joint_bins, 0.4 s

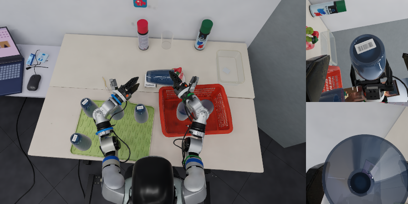R joints -65 -13 -30 36 90 51 -19, 477 -68 244, 81 58 2, 10 -11 -99, 76. L joints -64 21 31 45 -87 65 8, 455 87 227, 72 -69 7, -15 -5 99, 81. Camera 20 8 1015, 39 0 -92, 2 -100 0

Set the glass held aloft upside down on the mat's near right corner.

129 135 129 129 127 125 138 187 125 121 131 129 125 120 134 255
